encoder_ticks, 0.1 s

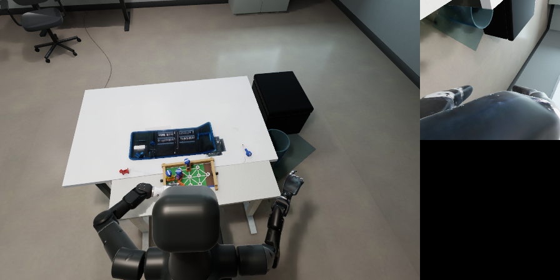R joints -8 -23 -24 3 -89 14 1, 428 -549 128, 71 -39 -59, 59 -13 80, 47, tips -34 81 169, -36 148 180, -33 94 115, -52 94 112, -70 99 108. L joints -37 41 -55 13 126 -2 53, 427 89 38, 71 -50 -49, -58 -82 0, 45, tips 3 84 165, 5 150 179, 14 99 111, 32 102 111, 50 107 111. Camera -87 -48 1237, 57 -3 -82, -3 -100 2
1962,1788,1779,2085,1031,2208,2060,47,-34,81,169,-36,148,180,-33,94,115,-52,94,112,-70,99,108,1622,2513,1417,2199,3478,2025,2654,45,3,84,165,5,150,179,14,99,111,32,102,111,50,107,111

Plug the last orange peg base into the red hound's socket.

1962,1788,1779,2085,1031,2208,2060,52,-34,81,169,-36,147,180,-33,94,115,-52,94,112,-70,99,108,1624,2501,1408,2224,3488,2038,2660,36,3,84,165,5,150,179,14,99,111,32,102,111,50,107,110
